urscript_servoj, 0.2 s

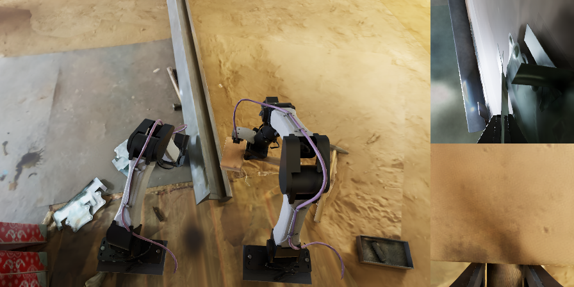R joints 5 110 79 -61 -23 -73, 336 -136 200, -6 39 -92, 97 -19 -14, 25. L joints -14 149 67 24 -72 37, 435 287 48, 39 88 -27, -17 -22 -96, 2. Camera -134 -44 1023, 53 3 -85, 5 -100 0
servoj([0.0844, 1.9162, 1.3829, -1.0706, -0.4045, -1.2768]) # right
rq_move(184) # right
servoj([-0.2455, 2.5956, 1.1725, 0.4171, -1.2502, 0.6533]) # left
rq_move(250) # left

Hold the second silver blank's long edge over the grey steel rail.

rq_move(255) # right
servoj([-0.2598, 2.4319, 1.0445, 0.5865, -1.2343, 0.8250]) # left
rq_move(255) # left
